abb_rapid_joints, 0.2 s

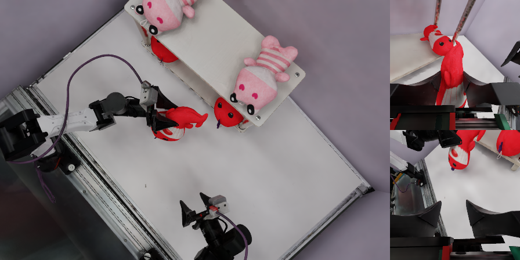R joints 3 78 61 -38 -62 -27, 283 -150 214, 22 89 -39, 85 -37 -38, 67. L joints -17 97 43 50 27 -22, 417 88 177, 72 -69 -6, -61 -68 41, 56. Camera 394 -41 1191, 4 5 -100, 75 -66 0
T_ROB_R: MoveAbsJ [2.6,78.3,61.2,-37.9,-62.4,-27.4], vmax, fine, tool0;
T_ROB_R: g_MoveTo 66.6;
T_ROB_L: MoveAbsJ [-16.6,97.3,42.6,50.5,26.7,-22.3], vmax, fine, tool0;
T_ROB_L: g_MoveTo 55.7;

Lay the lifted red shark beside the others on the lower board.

T_ROB_R: MoveAbsJ [5.0,71.7,51.1,-15.4,-53.4,-13.0], vmax, fine, tool0;
T_ROB_R: g_MoveTo 66.7;
T_ROB_L: MoveAbsJ [-14.2,101.2,48.1,45.5,20.0,-33.8], vmax, fine, tool0;
T_ROB_L: g_MoveTo 15.4;
